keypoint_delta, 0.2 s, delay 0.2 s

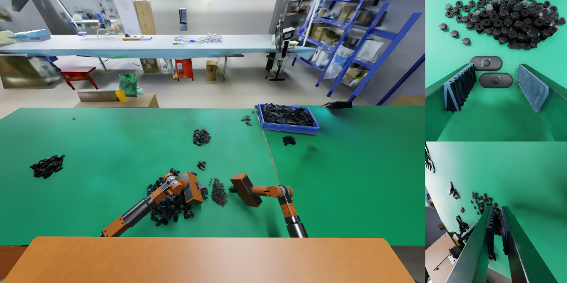R 113 775 367, -47 78 40, 51 62 -60, 7. L -51 816 364, 48 86 16, 31 0 -95, 52. Base. Camera 835, 0 72 69, 100 0 0

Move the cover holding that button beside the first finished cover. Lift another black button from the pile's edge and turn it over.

R499497502487490499480486504 L501491498497500504501500496 B500500500
